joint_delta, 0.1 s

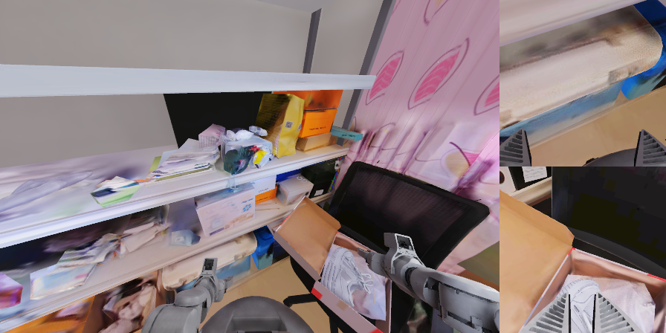R joints -95 -15 37 -148 62 -64 -31, 356 -435 307, 66 -21 -73, -32 -95 -1, 26. L joints 91 -4 9 -138 3 66 7, 328 169 153, 53 0 -85, -1 -100 0, 119. Base. Camera 43 26 891, 86 0 -50, 0 -100 0

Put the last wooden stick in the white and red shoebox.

R472418521508529515553501 B500500500
